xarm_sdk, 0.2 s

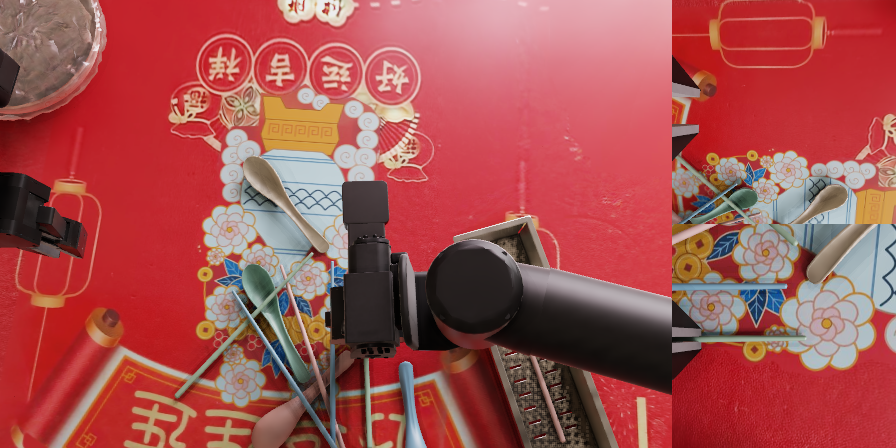R 276 -8 15, 0 -1 -100, 10 -99 1, 4. L 319 302 162, 0 -25 -97, 0 -97 25, 21. Camera 151 17 851, 29 2 -96, 7 -100 0
right.set_servo_cartesian([276.2, -7.7, 15.1, 179.7, 0.1, 5.9])
right.set_gripper_position(31)
left.set_servo_cartesian([318.6, 302.0, 161.8, 165.3, 0.1, -0.1])
left.set_gripper_position(169)

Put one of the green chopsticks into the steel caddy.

right.set_servo_cartesian([276.0, -7.3, 15.2, 179.7, 0.1, 6.0])
right.set_gripper_position(0)
left.set_servo_cartesian([318.5, 301.9, 161.8, 165.3, 0.1, -0.1])
left.set_gripper_position(176)
